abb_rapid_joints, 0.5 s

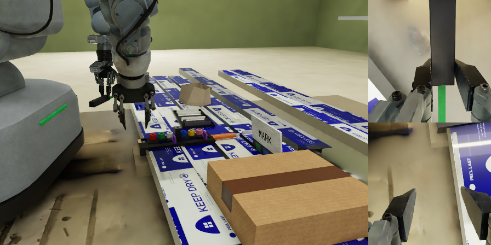R joints 27 48 -108 115 47 -23 -13, 265 -77 206, -7 36 -93, 99 17 0, 47. L joints 49 8 59 -112 13 0 16, 60 417 147, -4 -17 -98, -96 28 -1, 22. Camera 379 -722 448, 1 94 -34, 100 -1 0
T_ROB_R: MoveAbsJ [26.7,48.1,-108.5,114.7,47.1,-22.8,-12.9], vmax, fine, tool0;
T_ROB_R: g_MoveTo 47.5;
T_ROB_L: MoveAbsJ [48.6,8.0,59.4,-111.8,13.0,0.4,16.4], vmax, fine, tool0;
T_ROB_L: g_MoveTo 22.0;

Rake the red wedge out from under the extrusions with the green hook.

T_ROB_R: g_MoveTo 47.7;
T_ROB_L: MoveAbsJ [53.8,10.8,61.7,-108.1,36.7,-7.4,10.1], vmax, fine, tool0;
T_ROB_L: g_MoveTo 0.0;
